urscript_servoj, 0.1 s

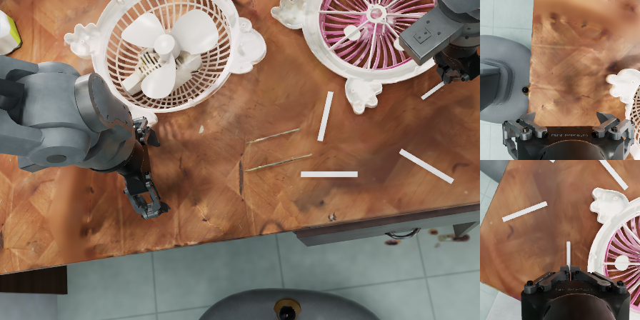R joints -138 -63 50 82 27 9 -36, 491 -307 48, 0 1 -100, 80 60 1, 3. L joints 124 74 -56 -121 71 -31 4, 321 113 115, 0 0 -100, 97 26 0, 101. Camera 152 -196 868, 25 24 -94, 5 -97 -23
servoj([-2.4133, -1.1006, 0.8681, 1.4269, 0.4776, 0.1619, -0.6265]) # right
rq_move(248) # right
servoj([2.1711, 1.2832, -0.9811, -2.1035, 1.2436, -0.5354, 0.0642]) # left
rq_move(1) # left

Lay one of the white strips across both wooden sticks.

rq_move(255) # right
servoj([2.1492, 1.2884, -0.9608, -2.1237, 1.2429, -0.5211, 0.0592]) # left
rq_move(0) # left
